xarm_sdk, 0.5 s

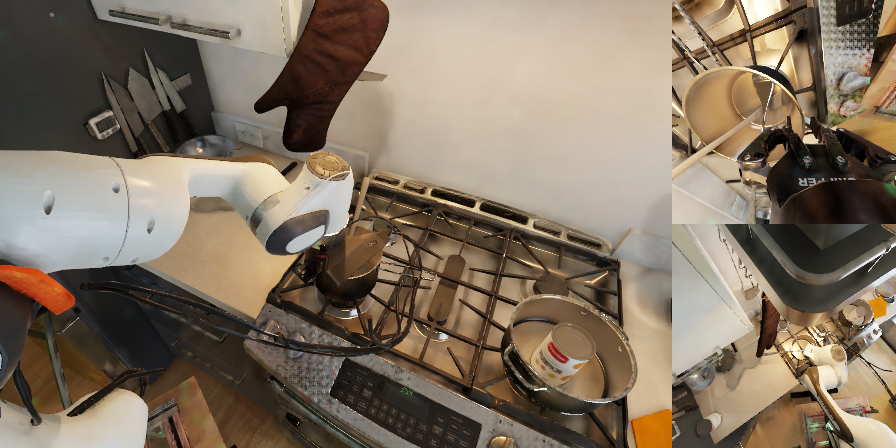R 470 195 126, 1 18 -98, -99 -17 -4, 39. Camera 214 -251 788, 40 59 -70, 82 -57 -1
arm.set_servo_cartesian([469.8, 195.2, 125.8, -177.5, 9.9, -80.1])
arm.set_gripper_position(372)

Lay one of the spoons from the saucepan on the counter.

arm.set_servo_cartesian([490.1, 211.3, 196.6, -177.3, 19.9, -83.2])
arm.set_gripper_position(371)
